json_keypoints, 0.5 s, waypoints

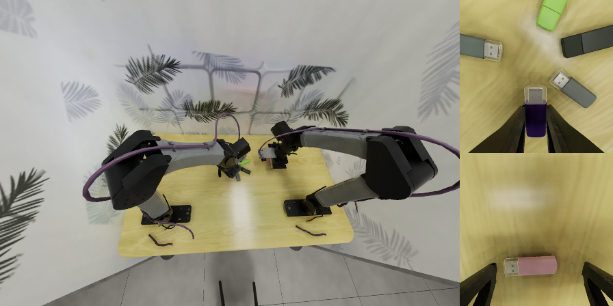R 239 -196 29, 6 11 -99, 100 1 6, 81. L 186 31 36, 11 -13 -99, -69 -72 2, 18. Camera -46 61 645, 48 -5 -88, -5 -100 3
{"right": {"points": [232.1, -209.1, 147.8, 188.9, -196.8, 25.6, 289.8, -196.0, 31.8]}, "left": {"points": [173.3, 46.3, 154.6, 172.7, 17.3, 36.6, 199.4, 45.0, 35.9]}}

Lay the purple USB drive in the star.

{"right": {"points": [231.9, -211.4, 132.0, 181.2, -202.1, 12.3, 282.8, -200.8, 12.5]}, "left": {"points": [172.1, 46.8, 142.4, 171.0, 25.1, 23.3, 193.0, 48.3, 23.2]}}
